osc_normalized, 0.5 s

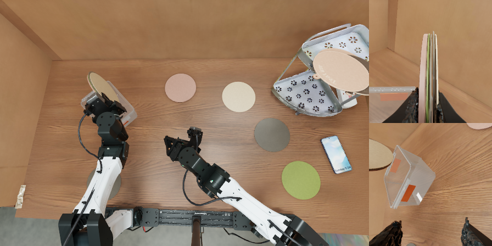R 295 85 188, 63 61 -49, 2 -64 -77, 51. L 439 347 263, 85 50 -16, 53 -83 19, 14. Camera 152 -10 945, 27 7 -96, 3 -100 -6

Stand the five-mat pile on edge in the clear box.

[0.000, 0.000, 0.000, 0.000, 0.000, 0.000, -0.10, 0.106, -0.052, -0.387, 0.109, 0.330, 0.052, 1.00]
